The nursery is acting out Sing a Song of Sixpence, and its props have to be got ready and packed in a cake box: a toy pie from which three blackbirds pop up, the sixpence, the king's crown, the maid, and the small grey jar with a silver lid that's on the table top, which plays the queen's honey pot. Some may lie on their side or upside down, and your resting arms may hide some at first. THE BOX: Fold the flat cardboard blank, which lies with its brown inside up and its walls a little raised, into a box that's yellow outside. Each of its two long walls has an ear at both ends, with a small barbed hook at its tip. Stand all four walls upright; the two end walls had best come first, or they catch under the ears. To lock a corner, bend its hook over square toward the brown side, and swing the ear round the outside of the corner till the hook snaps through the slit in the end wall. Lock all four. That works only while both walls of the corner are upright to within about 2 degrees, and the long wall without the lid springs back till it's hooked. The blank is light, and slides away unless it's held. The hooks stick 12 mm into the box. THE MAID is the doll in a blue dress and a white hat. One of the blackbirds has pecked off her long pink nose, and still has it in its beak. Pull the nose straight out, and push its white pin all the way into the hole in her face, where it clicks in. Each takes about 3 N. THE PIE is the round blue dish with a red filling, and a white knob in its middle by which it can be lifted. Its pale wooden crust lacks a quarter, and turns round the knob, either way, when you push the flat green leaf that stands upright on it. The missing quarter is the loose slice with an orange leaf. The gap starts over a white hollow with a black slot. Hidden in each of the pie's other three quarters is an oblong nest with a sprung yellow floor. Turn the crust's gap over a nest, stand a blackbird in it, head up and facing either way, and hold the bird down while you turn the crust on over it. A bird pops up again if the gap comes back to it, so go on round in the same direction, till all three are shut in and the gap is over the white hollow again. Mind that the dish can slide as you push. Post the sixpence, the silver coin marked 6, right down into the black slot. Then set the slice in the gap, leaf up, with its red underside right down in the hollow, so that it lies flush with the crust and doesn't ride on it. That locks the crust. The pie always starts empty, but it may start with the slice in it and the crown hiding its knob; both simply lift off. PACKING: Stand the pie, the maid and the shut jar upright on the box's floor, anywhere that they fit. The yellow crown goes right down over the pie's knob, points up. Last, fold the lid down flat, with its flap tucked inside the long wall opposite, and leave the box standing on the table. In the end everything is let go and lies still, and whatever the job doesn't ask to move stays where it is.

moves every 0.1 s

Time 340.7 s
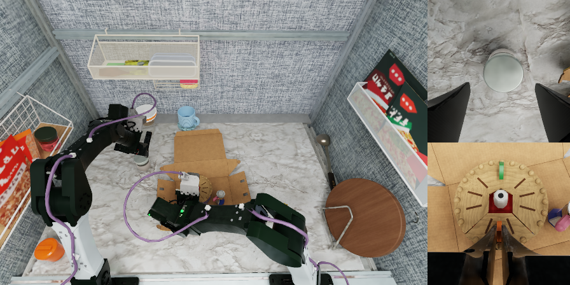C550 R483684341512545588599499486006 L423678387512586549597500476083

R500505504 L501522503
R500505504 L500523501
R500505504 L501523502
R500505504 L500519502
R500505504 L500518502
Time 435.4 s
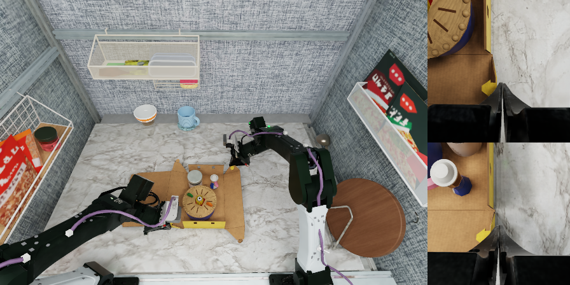C550 R518686377423563500501501600000 L466687311569572500501500400000

hold
hold
hold
hold
hold
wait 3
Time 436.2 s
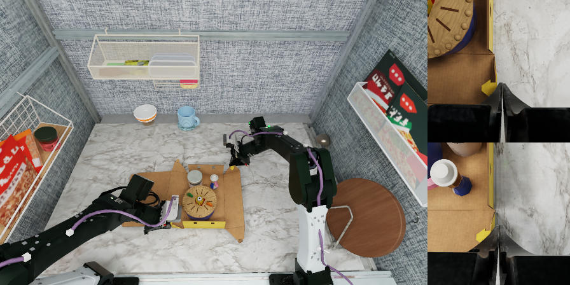C550 R518686377423563500501501600000 L466687312569572501501500400000

hold
hold
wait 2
R501505506 L498504493
R504508513 L497507486
R504503514 L496504483
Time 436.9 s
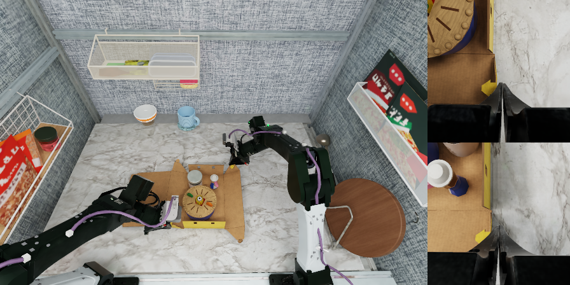C550 R518686379423563500501501600000 L466687311569572502502501400000

R505497511 L496499481
R505484504 L497488485
R504474500 L496483486497501501500
R508465482500504503500 L499474502492500499500
R512456464499507505500 L504465519489499496500
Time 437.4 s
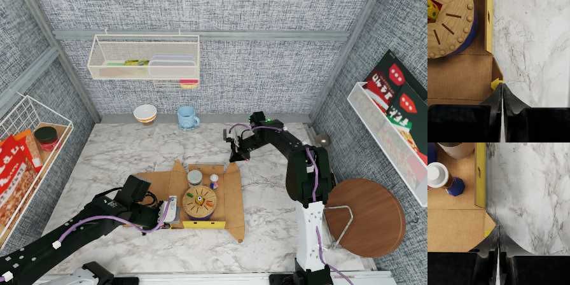C550 R519683379423563499501503600000 L466680312570571504503503400000

R517445450500511507500 L508460535485499492500
R517430450503513509500 L510462537482500490500
R514428454506514511500 L512461534480502488500
R513435453504514511500 L514458531480503486500
R513444451501513511500 L515456530480502485500
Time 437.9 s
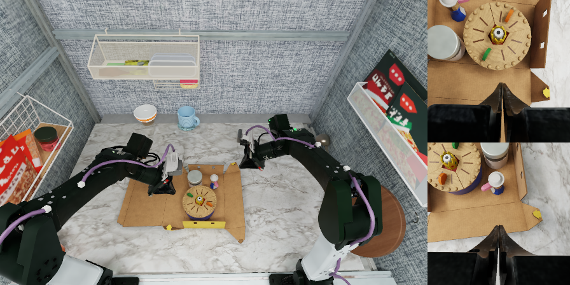C550 R526660358419557512515501599000 L470665337577564501509491401000

R514448450500513510500 L515456529479502485500
R513456454499512509500 L514461522479502486500
R511464457498510508500 L512467517480502487500
R508473462497508507500 L509474508481501489500
R508482461495507506500 L507476510483501490500
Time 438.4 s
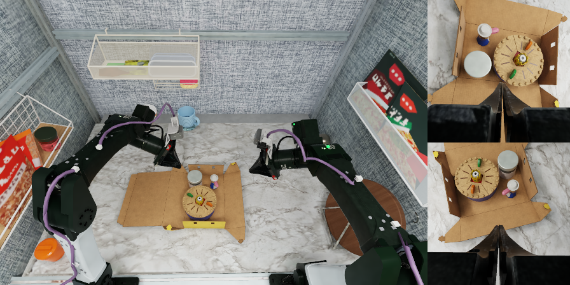C550 R531643342416549524527499596000 L474654355583555495509478403000

R508486458495507505500 L506477515485500490500
R506489464495506504500 L505481511486500491500
R505492462496505504500 L503488513487499492500
R505496460496504504500 L502492515487499493500
R504506457495503502500 L500498522490498494500
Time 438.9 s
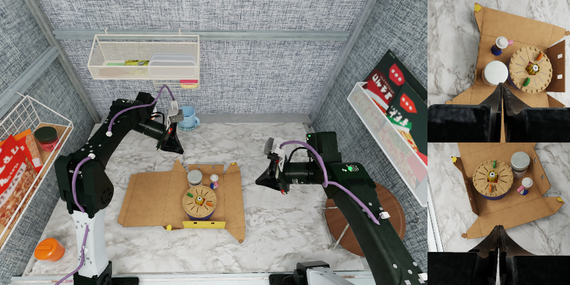C550 R533637328416546528532501595000 L475650369586550495509474404000

R503510456496501501500 L497505525491498495500
R499518460497499500500 L493517519493498498500
R497527464497497499500 L492522517495498499500
R497527474497497498500 L493519508496498499500
R495530479498496497500 L492522510501498501500
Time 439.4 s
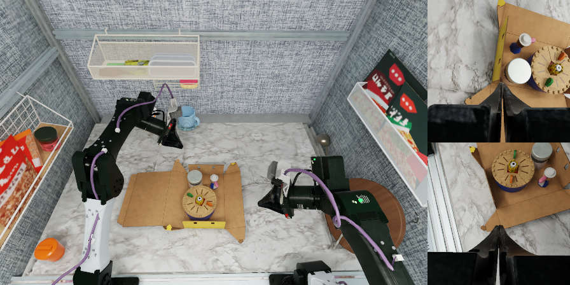C550 R533642314415546525530503595000 L472658380587550498513473405000

R495534483499495496500 L490528513505498503500
R494541483500495494500 L486538514506498505500
R497530491502497495500 L489526509505498504500
R497531495504497494500 L488524512508499504500
R496534497505496494500 L488525513509499505500
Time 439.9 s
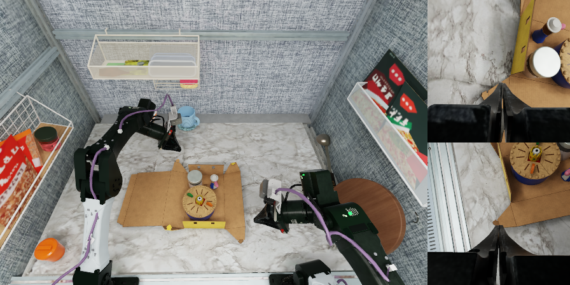C550 R530654306415550516521505598000 L468671386584555504518479404000

R493545493504494493500 L486531515510499506500
R495537497504496494500 L488525510508499505500
R495535499506496494500 L487526512509499505500
R494536500506496494500 L486530513509499505500
R493542496506495494500 L485534514510499505500
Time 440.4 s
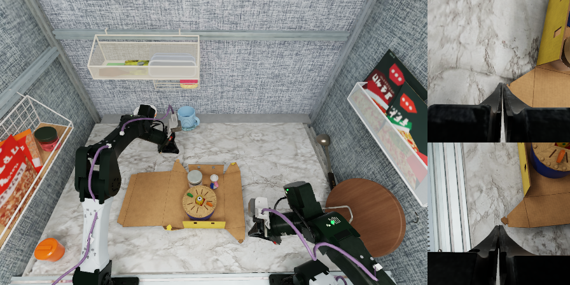C550 R528668300417556506510504599000 L464682392579560512521491403000

R495536498505497495500 L487529511508499505500
R495530502506499496500 L491520506505500503500
R495525505506499497500 L496511501
R495524503505499497500 L498508496
R496522503504500497500 L499509493
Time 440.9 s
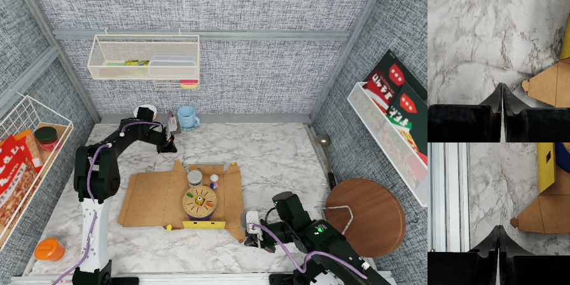C550 R526678296420560501503502600000 L462686397577561519523500403000

R496519504505500497500 L499509491496501500500
R497516505504501498500 L499510490496501500500
R498515505504501498500 L499509490496501500500
R498515505503502498500 L499510490496501500500
R498515503503501498500 L499510489495501500500
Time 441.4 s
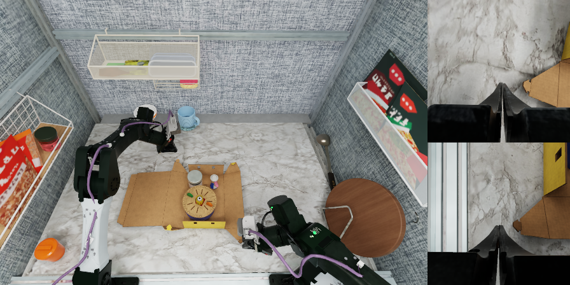C550 R525682295421561500500500600000 L462686397577561519523501403000

R498515503503501498500 L499510489495501500500
R499513504503502498500 L499510489495501500500
R500510505503502499500 L499510489495501500500
R500508506502503499500 L499510489495501500500
R500506506502503499500 L499509489495501500500
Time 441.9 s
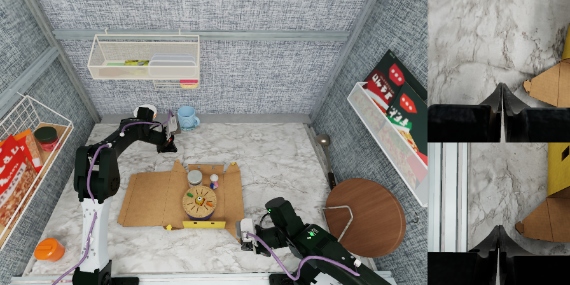C550 R524684295421562499499500600000 L461686397577561519523501403000

R500506505502503499500 L499509489495501500500
R501506505502503499500 L499507490496501500500
R500506505502502499500 L500505491496501500500
R500506505502502499500 L500505491496501500500
R500506505502502499500 L500504492497501500500
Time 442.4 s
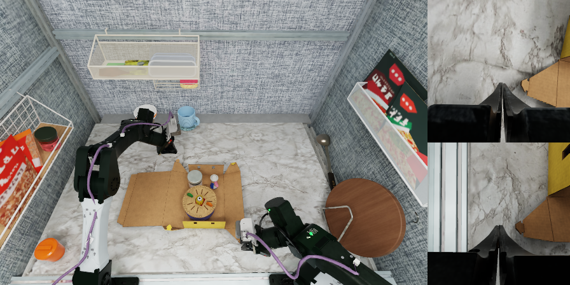C550 R524685295422562499499500600000 L461687396577561518523500403000

R500505505503502500500 L499504492497501500500
R500505505503502500500 L499504492497501500500
R500505505503502500500 L500503493497501500500
R501506505502502499500 L500503493497501499500
R501506505502502499500 L500503493497501499500
R501506504502502499500 L500503493497501499500
R500505505503502500500 L500503493497501499500
R500505505503502500500 L500503493497501499500
R501506505503502499500 L500503493497501499500
R501506504502502499500 L500502494
R501506504502502499500 L501501496
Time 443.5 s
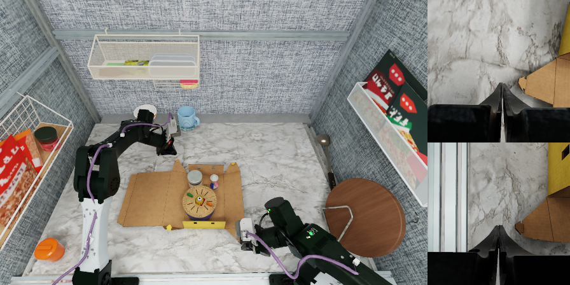C550 R524685295422562499499500600000 L461688395577562517523498403000

R501506504502502499500 L502499497
R501506504502502499500 L502499498
R501506504502502499500 L502499498
R501505504502502499500 L502498499
R500504503 L502498499
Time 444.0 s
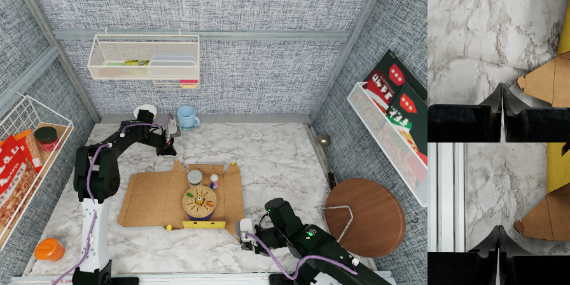C550 R525686295422563501500499600000 L461689394576562516523498403000

R499501502 L502498499
L503498499
L502498499
L503498500
L503497500
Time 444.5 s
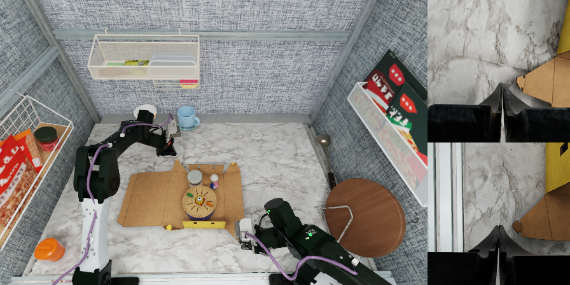C550 R524686296423563501501499600000 L461689394576562516522498403000

L502497500
L502497500
L503497500
L502497500
L502497500
L503497500
R499506501501499500500 L506502500
R498512502502498500500 L509507501499500499500
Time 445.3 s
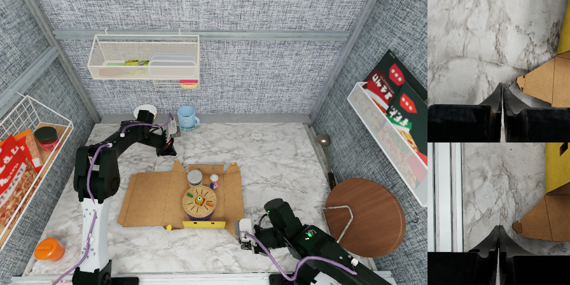C550 R524687296422563502501498600000 L461689394576562516522497403000

R497517502503498500500 L512511502
R496517504504497501500 L512513505499498498500
R495513508503498501500 L512509501502500499500
R495508512503500502500 L512504497504501499500
R495502515501502502500 L511498496509505500500
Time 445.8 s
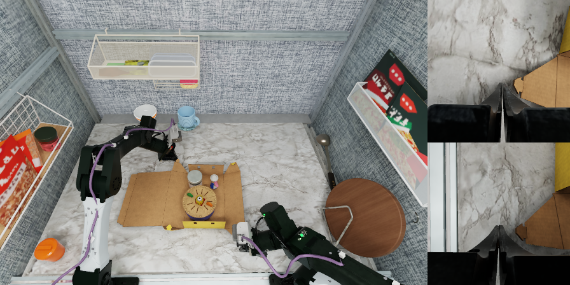C550 R524694296424564500499500600000 L462697392576563513523493403000

R497499515498504502500 L510489497513507501500
R497495516494507503500 L509478501520511501500
R496491515489510503500 L509477499522513502500
R493486515488511504500 L510476499523514503500
R491482515487511505500 L510475499523514503500
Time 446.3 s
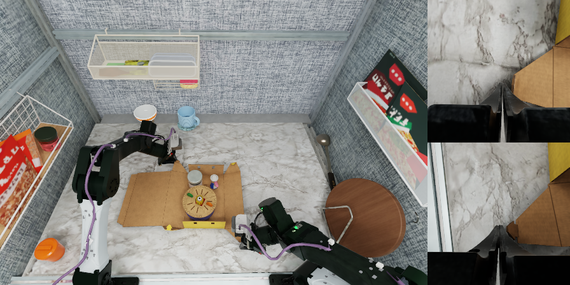C550 R524696299425566500510511599000 L462698389577562514512508401000

R493484515487511505500 L510475498521513503500
R494486514487511505500 L510475496520513503500
R495487512487511504500 L510477494517512503500
R494487511488510504500 L509479492515511503500
R494486511489509504500 L509481491513510502500
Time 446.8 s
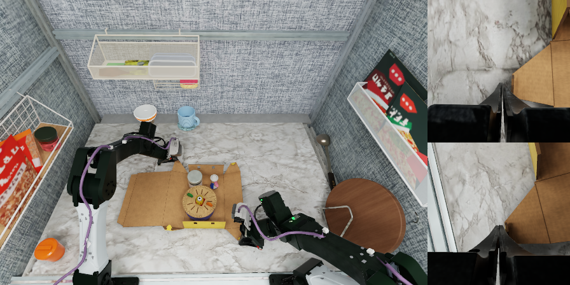C550 R524695302425566501523526594000 L463696389577561517498529404000

R495487511490508504500 L508483490511509502500
R495488511491507504500 L508484490509508502500
R496488511493507504500 L509485489507507502500
R496488511495505504500 L509484490505505502500
R496487512497505503500 L509483490504504501500
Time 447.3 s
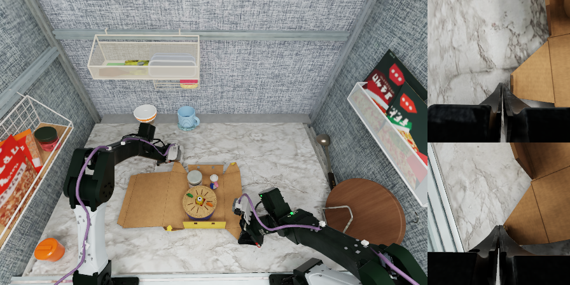C550 R523694303424565500531537588000 L463695388577561518490538408000

R495486509498503503500 L509482492501503501500
R495485507500502503500 L508482494499501500500
R502485505505497502500 L501480494493496499500
R509483504511492502500 L495477496488492498500
R516481504517487502500 L488475496482487496500
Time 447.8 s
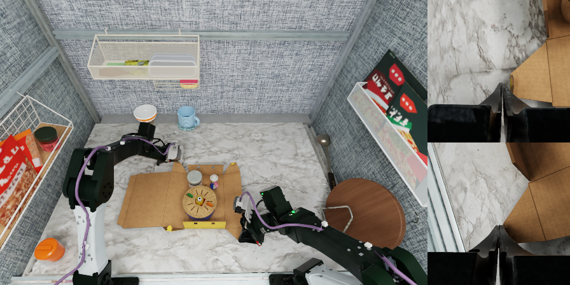C550 R524692304424565501530534589000 L463693387577562516492535407000

R520481503521484502500 L482475497479484495500
R521489501521482502500 L480484496478483495500
R518495501520482501500 L483489498481485495500
R514499500516484501500 L490493498485488495500
R509501497512485502500 L495497499488491495500
